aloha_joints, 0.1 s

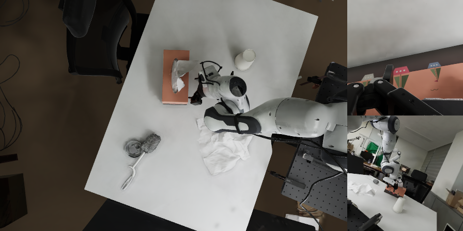R joints 10 48 -3 -106 48 178 -43, 701 26 66, 40 4 -92, -9 100 0, 88. Camera 708 237 1269, 2 -5 -100, -91 -41 0
[0.176, 0.834, -0.047, -1.844, 0.830, 3.101, -0.758, 1.00]

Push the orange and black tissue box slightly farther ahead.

[0.265, 0.896, -0.144, -1.737, 0.800, 3.033, -0.646, 1.00]
